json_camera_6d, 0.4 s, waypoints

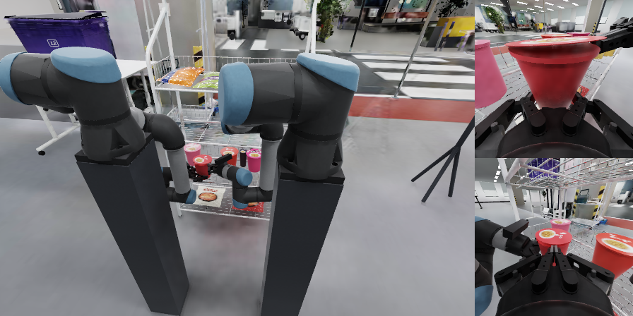R -148 42 1240, -65 -16 75, 74 -38 56, 1. L -205 93 1337, 75 3 66, 58 46 -67, 75. Camera 323, 0 -82 -57
{"right": {"position": [-0.148, 0.042, 1.240], "rotation": [-0.189, -0.912, -0.365, 0.740, -0.376, 0.557], "gripper": 0.001}, "left": {"position": [-0.205, 0.093, 1.337], "rotation": [0.331, -0.885, -0.327, 0.576, 0.464, -0.673], "gripper": 0.075}}

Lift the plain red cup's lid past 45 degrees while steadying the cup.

{"right": {"position": [-0.152, 0.020, 1.230], "rotation": [-0.196, -0.909, -0.367, 0.741, -0.382, 0.552], "gripper": 0.000}, "left": {"position": [-0.205, 0.092, 1.337], "rotation": [0.332, -0.885, -0.326, 0.574, 0.464, -0.675], "gripper": 0.034}}
